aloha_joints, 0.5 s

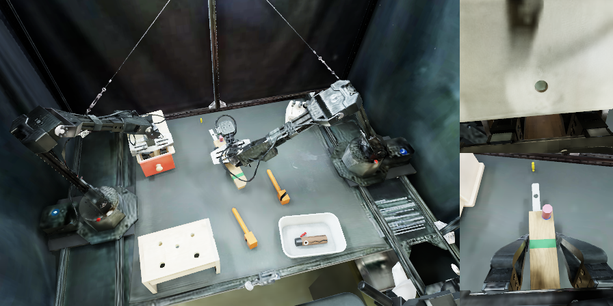R joints -1 33 0 -59 60 112, 159 29 52, 75 16 -65, 20 -98 -1, 42. L joints 40 -7 48 14 42 -67, 189 289 31, 19 3 -98, 12 -99 0, 30. Camera -510 150 905, 60 -13 -79, -22 -97 -1
[0.700, -0.124, 0.844, 0.246, 0.737, -1.176, 0.50, -0.011, 0.577, 0.008, -1.030, 1.050, 1.958, 0.69]

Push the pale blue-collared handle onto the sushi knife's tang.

[0.699, -0.124, 0.849, 0.246, 0.736, -1.178, 0.00, -0.011, 0.577, 0.008, -1.030, 1.050, 1.958, 0.42]
